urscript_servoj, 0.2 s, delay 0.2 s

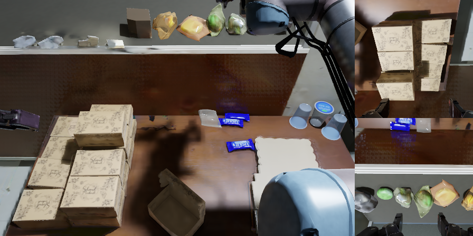R joints 92 -74 64 -124 -91 2, 754 -150 522, 71 0 -71, 0 100 0, 56. L joints 71 -127 111 -103 -82 -15, 374 360 425, 50 -2 -87, 2 100 -1, 87. Camera -1 3 862, 68 2 -74, 1 -100 -1
servoj([1.6083, -1.2958, 1.1223, -2.1720, -1.5930, 0.0393]) # right
rq_move(92) # right
servoj([1.2468, -2.2145, 1.9424, -1.7958, -1.4290, -0.2566]) # left
rq_move(0) # left

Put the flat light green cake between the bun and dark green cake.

halt
